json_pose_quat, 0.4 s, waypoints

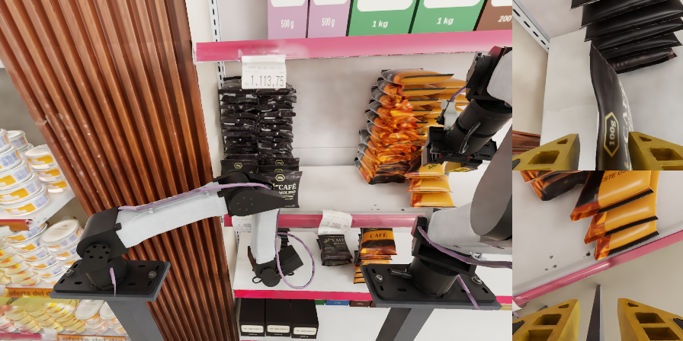R 176 -393 548, 47 -17 -87, -35 -94 0, 26. L 271 1 109, 80 10 -60, -6 -97 -23, 32. Camera -271 -15 801, 86 6 -50, 5 -100 -4
{"right": {"position": [0.176, -0.393, 0.548], "rotation": [0.044, 0.951, -0.170, 0.256], "gripper": 0.026}, "left": {"position": [0.271, 0.001, 0.109], "rotation": [0.093, -0.890, 0.077, -0.439], "gripper": 0.032}}

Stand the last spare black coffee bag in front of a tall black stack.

{"right": {"position": [0.175, -0.394, 0.548], "rotation": [0.047, 0.951, -0.169, 0.255]}, "left": {"position": [0.271, -0.002, 0.109], "rotation": [0.088, -0.891, 0.079, -0.438], "gripper": 0.029}}
